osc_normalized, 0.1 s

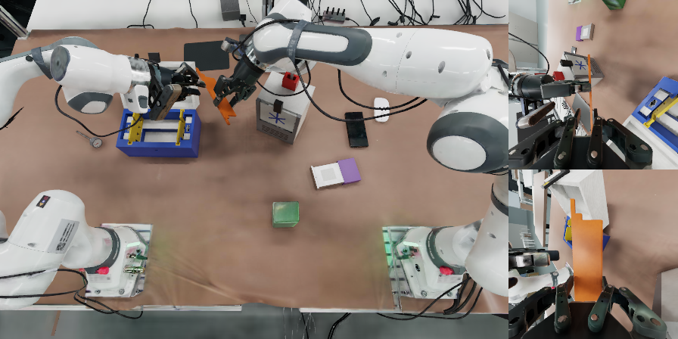R 439 143 231, -34 60 -73, 34 -64 -69, 60. L 463 217 284, 34 -63 -70, -33 62 -71, 28. Camera -16 32 933, 31 2 -95, 0 -100 -2

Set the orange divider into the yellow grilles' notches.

[0.003, 0.000, -0.001, 0.000, 0.000, 0.000, 0.55, 0.000, 0.000, 0.000, 0.000, 0.000, 0.000, 0.33]
